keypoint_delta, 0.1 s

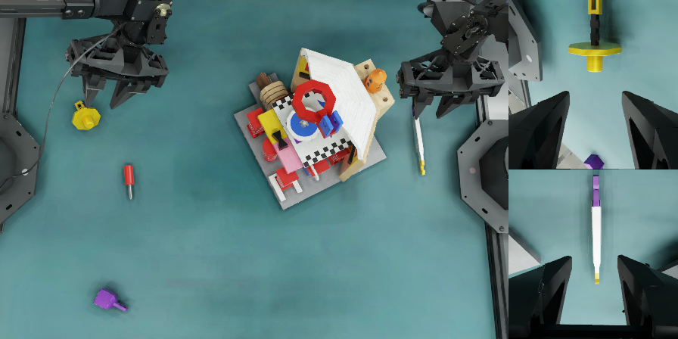R 321 718 257, 0 96 -27, 100 0 1, 34. L -234 709 271, -53 73 -43, 75 64 16, 37. Camera 784, 3 98 21, 100 -3 0

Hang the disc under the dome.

R500502499498500497507500499 L495507496496496499503502501
